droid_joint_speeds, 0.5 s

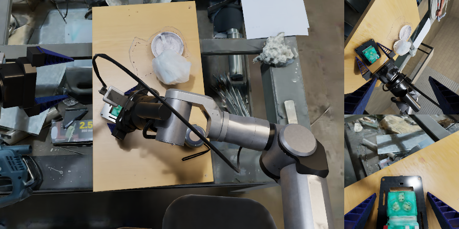R joints -80 -20 63 -88 -59 54 -73, 400 213 14, 26 66 -71, 93 -37 -1, 101. L joints 65 107 71 -92 161 62 52, 405 298 226, 43 -69 -58, 59 -27 76, 102. Camera 136 37 928, 27 2 -96, 6 -100 0

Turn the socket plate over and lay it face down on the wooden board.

[-0.04, -0.10, -0.06, -0.16, -0.04, 0.10, 0.06, 0.00, 0.00, 0.00, 0.00, 0.00, 0.00, 0.00, 0.00, 0.00]
